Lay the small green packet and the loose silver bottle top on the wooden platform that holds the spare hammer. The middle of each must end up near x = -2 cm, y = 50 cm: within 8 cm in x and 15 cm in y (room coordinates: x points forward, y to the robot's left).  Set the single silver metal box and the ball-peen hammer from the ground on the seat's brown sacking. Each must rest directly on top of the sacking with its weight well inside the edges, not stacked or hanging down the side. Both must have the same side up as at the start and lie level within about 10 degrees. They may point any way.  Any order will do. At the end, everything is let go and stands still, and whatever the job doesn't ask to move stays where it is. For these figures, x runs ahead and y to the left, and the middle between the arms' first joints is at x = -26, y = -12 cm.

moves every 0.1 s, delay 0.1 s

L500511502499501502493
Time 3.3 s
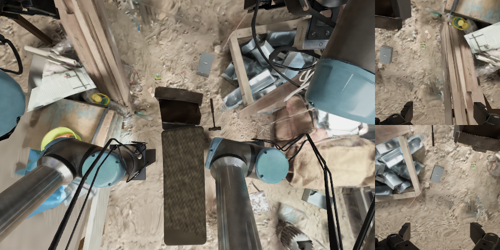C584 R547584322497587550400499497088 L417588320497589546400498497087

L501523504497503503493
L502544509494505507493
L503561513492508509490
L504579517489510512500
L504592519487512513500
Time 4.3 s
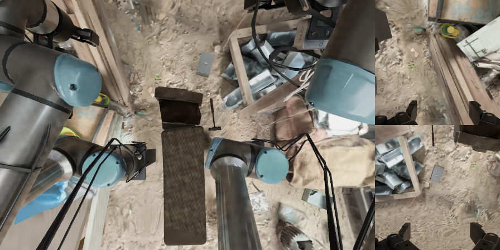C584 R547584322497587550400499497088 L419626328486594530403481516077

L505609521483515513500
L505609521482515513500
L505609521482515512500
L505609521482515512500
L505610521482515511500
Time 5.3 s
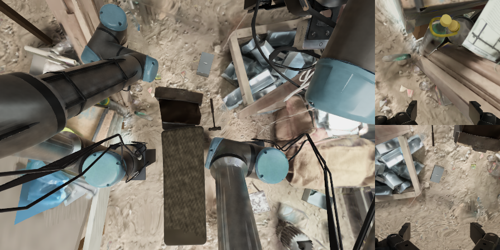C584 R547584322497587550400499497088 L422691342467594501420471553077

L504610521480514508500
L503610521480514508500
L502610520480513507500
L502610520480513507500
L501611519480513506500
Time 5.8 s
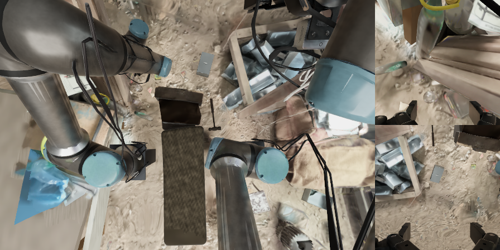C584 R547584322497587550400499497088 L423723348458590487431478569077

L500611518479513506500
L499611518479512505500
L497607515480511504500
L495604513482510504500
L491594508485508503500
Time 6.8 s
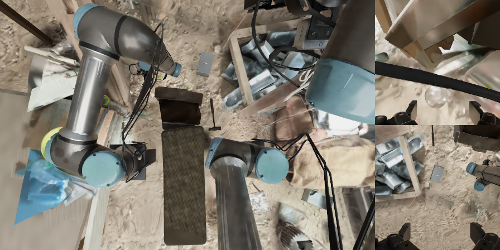C584 R547584322497587550400499497088 L421780356447578468448499585077

L495515498
L497508499
L498504500
L499502500
hold
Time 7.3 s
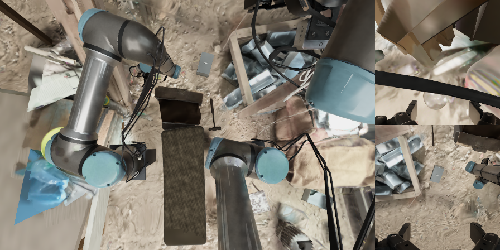C584 R547584322497587550400499497088 L419785355446578467448500586077

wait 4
L497509493
L494518485
L488527480
L483534477
L482532480
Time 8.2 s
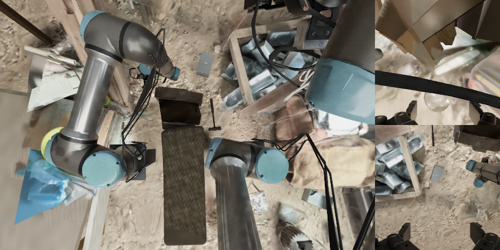C584 R547584322497587550400499497088 L418789353446578468448500586077

L483529483
L487521488
L492513492
L496507496
L498503498
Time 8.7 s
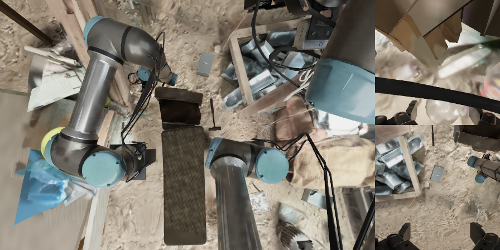C584 R547584322497587550400499497088 L413796348446578467448500586077

L499502499
hold
hold
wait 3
L500499500500500500460
L500499500500500500460
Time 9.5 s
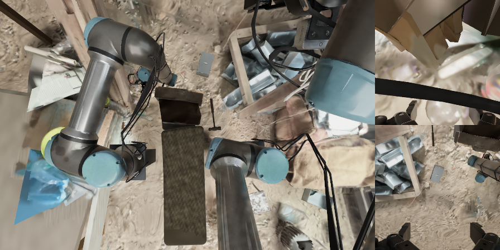C584 R547584322497587550400499497088 L413797348446578467448500586077

L500499500500500500460
hold
L500499500500500500460
L500499501500500500460
L500499501500500500460
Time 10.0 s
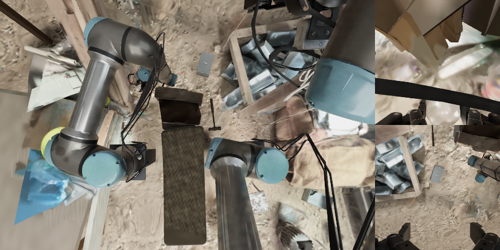C584 R547584322497587550400499497088 L413797347446578467448500586051

L500499501500500500460
L503488502500500500460
L506478503
L515459506
L524444508
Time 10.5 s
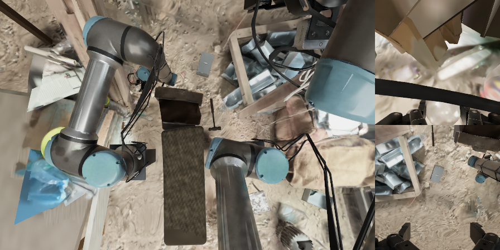C584 R547584322497587550400499497088 L413795348446577467448500586051

L536430510500499499490
L544420512
L546411511
L545405509500498499490
L533400504
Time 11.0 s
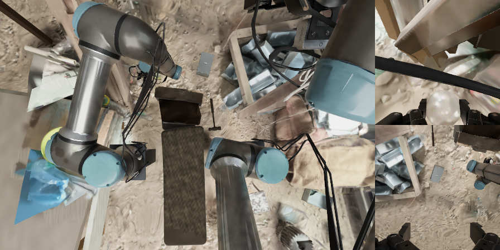C584 R547584322497587550400499497088 L423774351446578467448500585051

L522396499
L504395493500498499490
L490395488
L476398482499498500490
L464401478
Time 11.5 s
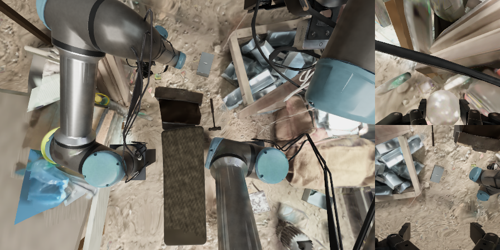C584 R547584322497587550400499497088 L429743351448578466446501584051

L454407473
L446411470499498500490
L438418465
L433424461500497500490
L427433456
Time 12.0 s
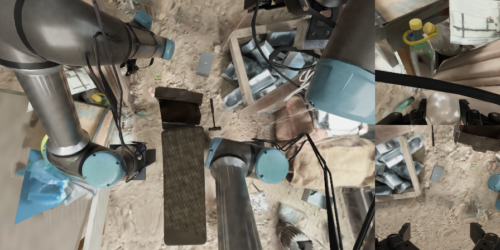C584 R547584322497587550400499497088 L415715343448578464445502583051

L423441453500497501490
L419450448
L416458445500497501490
L414467441500497500490
L413474439500497500490
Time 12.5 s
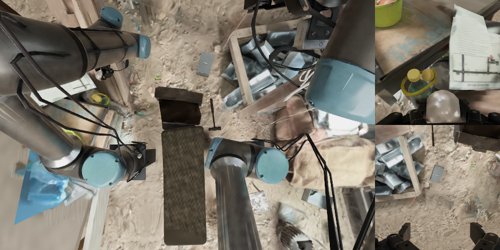C584 R547584322497587550400499497088 L391698329449577463442501582051

L413481436500497500490
L414487434500497500490
L415493432501496500490
L416497430501496500490
L419503430501496501490
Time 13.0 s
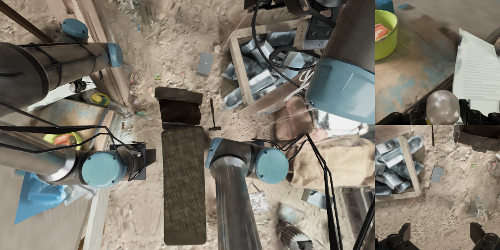C584 R547584322497587550400499497088 L365692311450578461440501580051

L421508430501497501490
L428515435
L435521440500498500490
L448528450
L458533459
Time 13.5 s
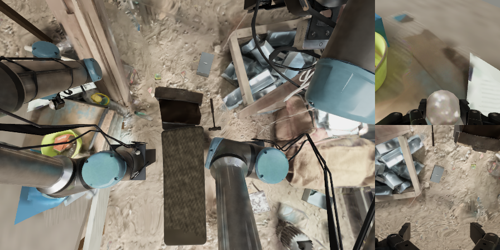C584 R547584322497587550400499497088 L342695291451578461437500578051

L471533471
L480531480
L488523488
L494516493
L497509496
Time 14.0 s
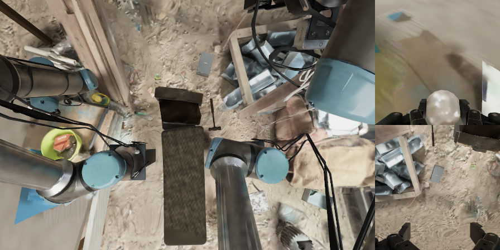C584 R547584322497587550400499497088 L333703283452578460437500577051

L499505498
L500503499
L500502499
L500501499500499500523
L500500499500499500523
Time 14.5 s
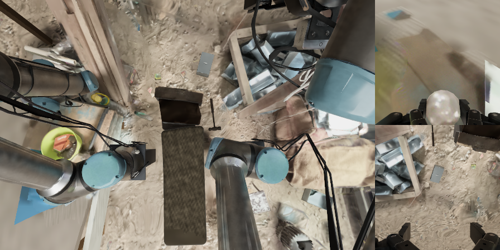C584 R547584322497587550400499497088 L332705282452578460437501577051

L500500500500499500523
L500499500500499500523
L500499501500500500523
L500500501500500500508
hold
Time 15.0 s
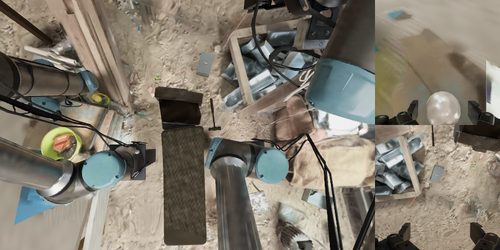C584 R547584322497587550400499497088 L332705282452578459436501577074

hold
R500512499498500500460 L505491505
R500523498495500499460 L510483508
R500545496491500499460 L522474519503498500500
R500563495487499498490 L533467528504497499500
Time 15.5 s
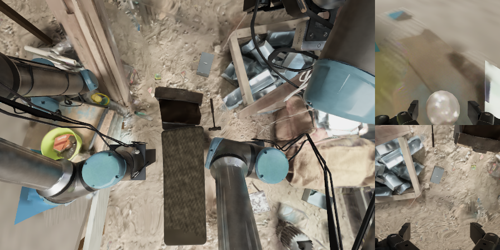C584 R547586322497587549400499497081 L333704283452578459436501577074

R500582494483499497470 L548469539507494499500
R500595493480498496486 L560472548509492498500
R500603492478498495500 L571481554511490497500
R500608491477498495500 L578489559513488497500
R500610491477498495500 L583498560513487496500
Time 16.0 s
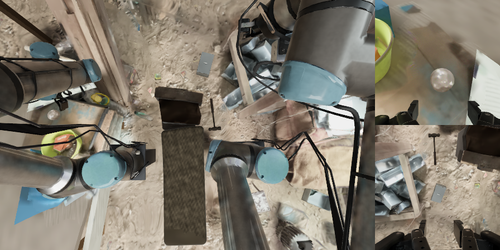C584 R547610320499595533400501495044 L348696295456581462431496572074

R500612491477498496500 L586506561514486496500
R500612492477498496500 L588513560514485496500
R500612493477498496500 L589519558514484496500
R500612493477498497500 L589525556513484496500
R500612494477498497500 L589530555513484496500
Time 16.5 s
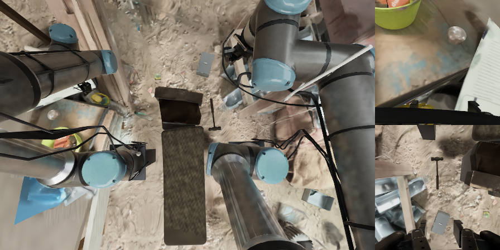C584 R547644318503600509400504493044 L373697313464588469421489560074

R501612494477499497500 L588535554512483496500
R501611494477499498500 L586539553512483496500
R501611493477499498500 L583544552511483496500
R502611492478499498500 L581547551511483496500
R502612492478499498500 L577551551511483496500
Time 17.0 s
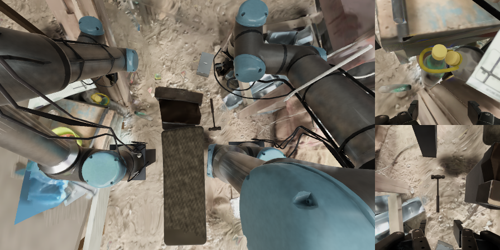C584 R548677317506599485401504490044 L399708329473593475411486544074

R502612491479500499500 L574554550511482496500
R502611491479500499500 L570559550510482496500
R503611491480500499500 L566562549510482495500
R503611490480500499500 L562566549509482495500
R503611489480500499500 L558569548509482495500
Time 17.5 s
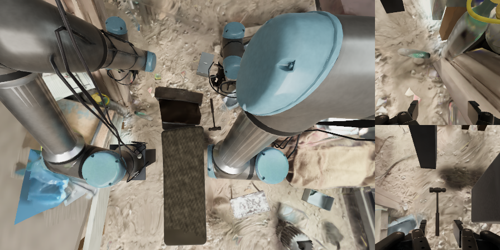C584 R548710315507593464401503489044 L421724344481596481404486525074

R503612488480501499500 L553573548509482494500
R503612487480501499500 L549576547509481494500
R503612486481501499500 L544580547509482493500
R503611485481501499500 L540583546508482493500
R503607483482501499500 L534585542507483493500
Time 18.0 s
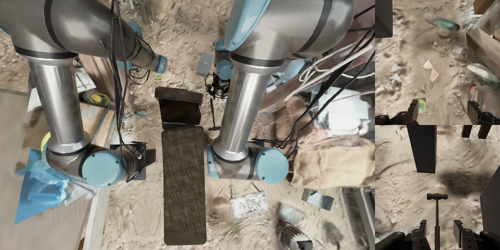C584 R549743312507583445401502489044 L437746359490599488401491505074

R503603482484501499500 L529585539506484493500
R503593480486501500500 L523581532505487494500
R503584479488501500500 L518576526504489495500
R503569478492501500500 L512566518503492496500
R503557478494500500500 L508558511502494497500
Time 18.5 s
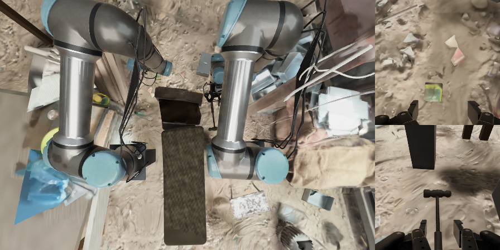C584 R550773307507574433400500490044 L445770370498600493401498489074

R502539483496500500500 L504541506502496498500
R501525489 L502527503
R501514494 L500516501
R501507497 L500508500
R501504498 L499504499
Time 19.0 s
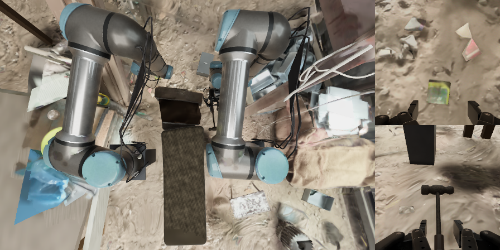C584 R550784302507571429400500490044 L447782372501600495401500485074

R500502499 L499502499
hold
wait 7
R501508495 L503512499500506500500
R501516490 L504524497500511500500
R502525482 L505536496500513500500
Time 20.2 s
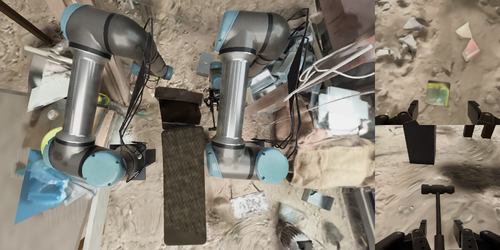C584 R550785302507570429400500490044 L447783372501600495401500486074

R503532475 L505545495500513500500
R503531475 L504544496500509500500
R503529475 L503540497500506500500
R502520481 L502529498500504500500
R502513487 L501519499
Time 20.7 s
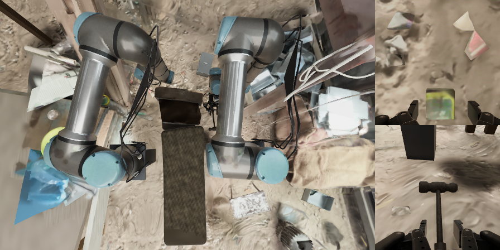C584 R551793296507571429400500490044 L448795370500600495400500497074

R501507492 L501510499
R501504495 L501505500
R501502497 L501503500
R501501498
hold
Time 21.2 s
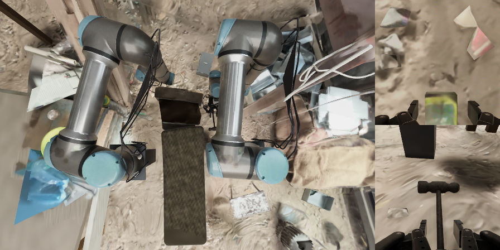C584 R551796293507571429400500490044 L448798370500600494400500498074

hold
hold
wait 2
R499500500500500500460 L500499500500499500460
R499500500500500500460 L500499500500499500460
R499500500500500500460 L500499500500499500460
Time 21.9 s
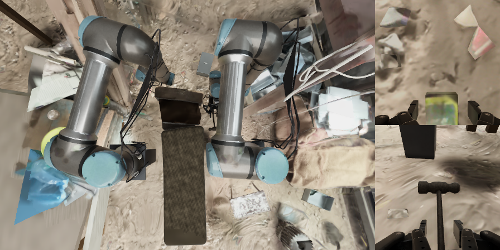C584 R551796293507570429400500490044 L448799370500600495400500499074

hold
R499500500500500500470 L500498501500500500460
R500500500500500500486 L500498501500500500460
R500500501500500500491 L500499501500500500460
R500500501500500500491 L500500500500500500460
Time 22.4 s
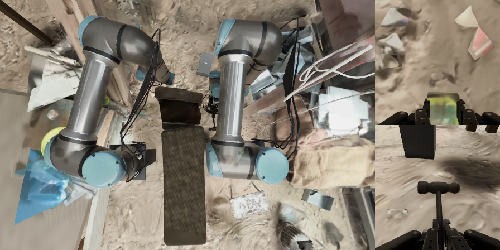C584 R551796293507570429400500490010 L448798370500600495400500498041

R500500501500500500491 L500500500500500500460
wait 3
R500489501 L500490500
R501478503 L499479500
R502457505 L498463498499500500490
R503440509 L497449496498500501490
R505422510500500499491 L494438493497500501490
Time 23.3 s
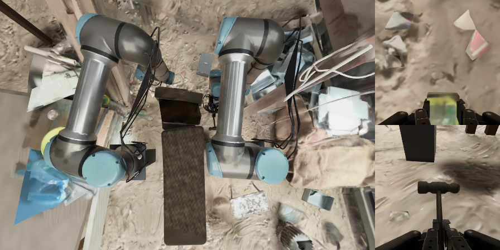C584 R551791294507570429400500490010 L448794370500600494400500498041

R506409511 L492430490496499501490
R507400511500501499491 L490426487496499502490
R508395511500502499491 L488425484496499502490
R508393509 L486425481495498502490
R507392508499503499491 L484426479495498502490
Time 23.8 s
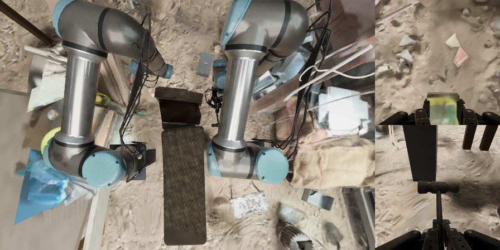C584 R553765297507570429400500491010 L446773367499600491400499497041

R506391506499503499491 L481427476496498502490
R504391505499503499491 L479427474496499502490
R502391502499503499491 L476427471497499502490
R499391500499504500491 L474427469497499502490
R495391496499504500491 L470426465
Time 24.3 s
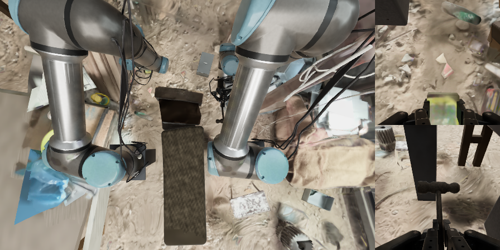C584 R554732299505569428400501494010 L440751360497599486400496496041

R492392492499505500491 L467426462
R487393486499505501491 L462425458
R483395480499505501491 L458424454
R476401472499505501491 L453424450501500501490
R471406465499505501491 L449425447
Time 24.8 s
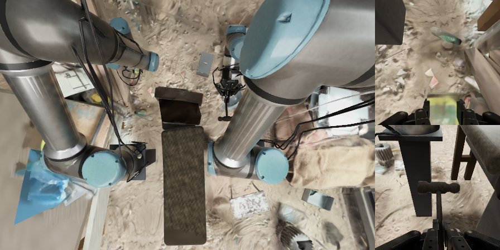C584 R551700297501568427400501499010 L430729349496599485400495495041

R464417454499505501491 L445428445502500500490
R459427445499504501491 L442430443
R453441434 L439435443502501499490
R448453425500502500491 L437439442
R446467418 L437445444502501499490
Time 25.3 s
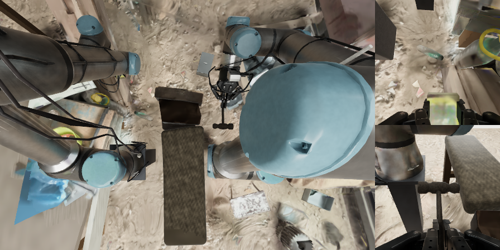C584 R540676283497568426400500503010 L414707333496599487400495495041

R445477413501500499491 L437451446
R446487409 L439458448502501499490
R448494406502499499491 L441464450
R451499404 L443471452502501499490
R453503402502498499491 L445476453
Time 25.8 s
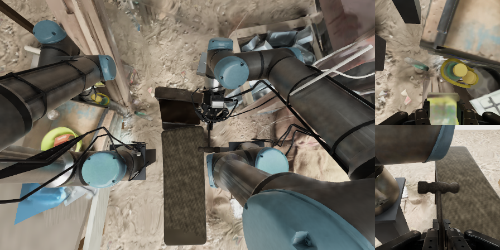C584 R523669258498568427400501503010 L395692318497599489400497496041

R457505401 L448483455502501498490
R459507400502498499491 L450488455
R464507398 L452494456
R467508397501498500491 L454499456502501498490
R472508396 L457505457
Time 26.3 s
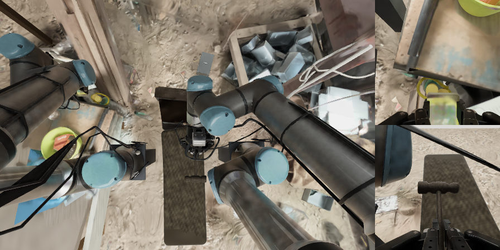C584 R510670228500570428400502502010 L379687305498600491400498497041

R475508395501498501491 L459510458
R479510396 L461517459502501499490
R482512397501498501491 L464524459
R486516405 L468531463502501499490
R490520412 L472536466
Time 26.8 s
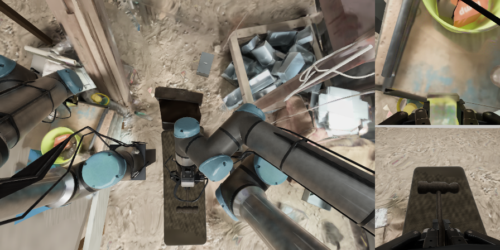C584 R501674198501571429400501500010 L367690292500600493400499498041

R493524427500498501491 L478539472
R496528439 L483542478502500500490
R498527457 L489539484
R499526470 L493535489
R500519482 L496525493
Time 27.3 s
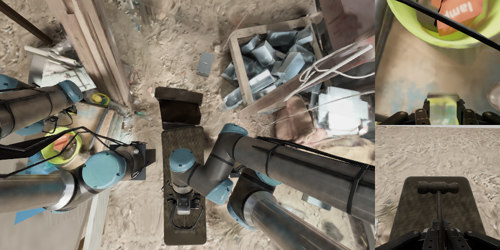C584 R499681177502571430400501498010 L360701285500600494400500498041

R500513490 L498516496
R500507495 L499509498
R500504497 L500505499
R500502498 L500503499
L500502499
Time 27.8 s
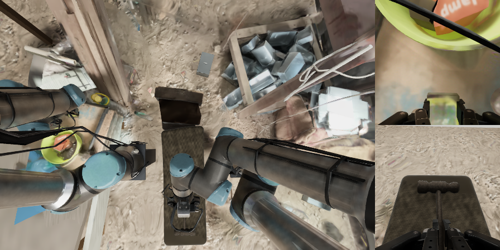C584 R499685173502571430400500498010 L359706283500600495400500498041

hold
R501500500500500500526 L500501500500500499527
R501500500500500500526 L500500500500500499527
R501500500500500500526 L500500500500500500527
R501500500500500500526 L500499501500500500527
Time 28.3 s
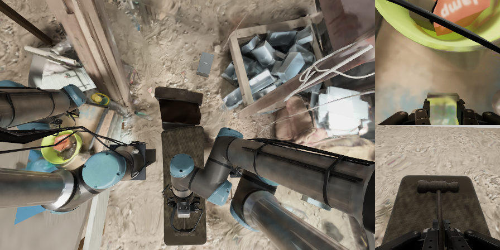C584 R499685173502571430400500498015 L359707283500600495400500498041

R500499501500500500516 L500499501500500500527
L500499500500500500513
hold
hold
hold
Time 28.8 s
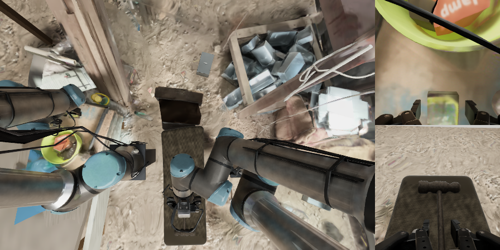C584 R499685173502571429400500498036 L359707283500600495400500498068

hold
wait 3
R501493507 L502490502
R502485515 L503480503
R506478534502498502500 L511469510499497500500
R509472551503496504500 L518461516499495499500
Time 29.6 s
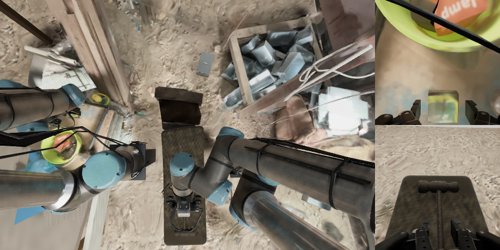C584 R499683175502571430400500498036 L360705283500600495400500498068

R516474570505493507500 L529463525498492499500
R521477584507491508500 L539466532498490498500
R526484593509489510500 L547475537497488498500
R530489598509488510500 L553482541497487498500
R533495601510487511500 L557491543497486498500
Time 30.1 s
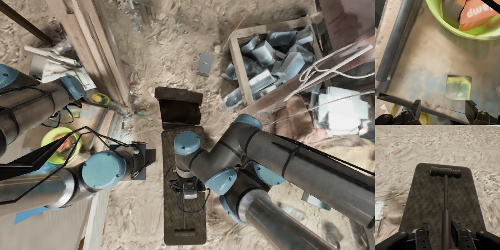C584 R503677196501575434401494491036 L368695291502600493401501489068

R535498602510486511500 L559497545497485499500
R536501603511486511500 L562504546496485499500
R537503603511486510500 L563509547496485499500
R537505603511485510500 L565514547496484499500
R538506603511485510500 L566518547496484499500
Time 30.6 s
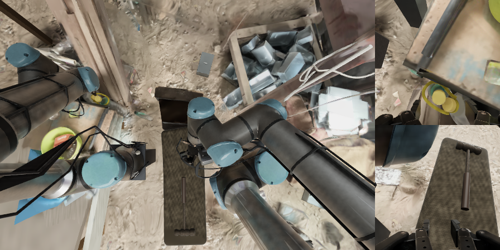C584 R513676227501582443404484476036 L386694304505599490403502474068

R538508603511485509500 L568522547496484499500
R538509603511485509500 L569525548496484500500
R537511603512485509500 L570528549495484500500
R537513603512484509500 L571531549495484500500
R536516603513484508500 L573534550495484500500
